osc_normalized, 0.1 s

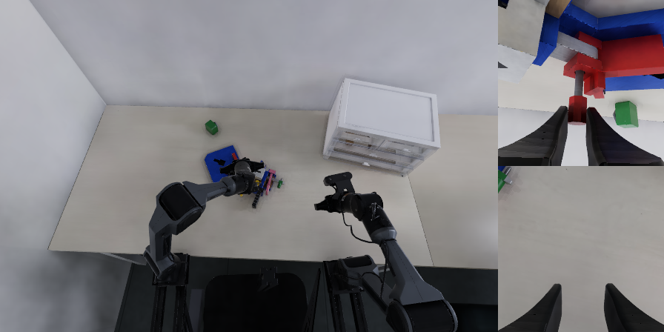R 209 -249 162, 37 9 -93, 23 -97 -1, 31. L 386 70 93, 70 11 -71, -17 98 -1, 13. Camera -93 13 992, 46 2 -89, 3 -100 -1

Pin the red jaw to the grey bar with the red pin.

[0.000, 0.000, 0.000, 0.000, 0.000, 0.000, 0.37, 0.001, -0.001, -0.019, 0.000, 0.000, 0.000, 1.00]
